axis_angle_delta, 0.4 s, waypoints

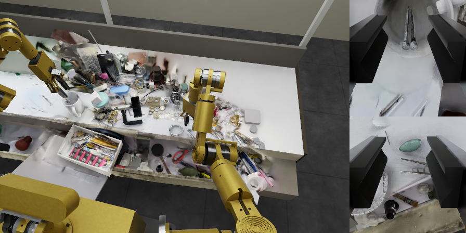R 522 -209 44, 1 1 -100, -37 -93 -2, 32. L 510 398 146, 3 -15 -99, -98 -19 0, 33. Camera -43 -263 1099, 49 11 -87, 23 -97 0

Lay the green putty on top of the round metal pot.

right position: -0.1 -0.4 -2.8; rotation: -0.82 0.55 0.15 0.6; gripper: 3.1
left position: 0.0 0.0 0.0; gripper: 3.4
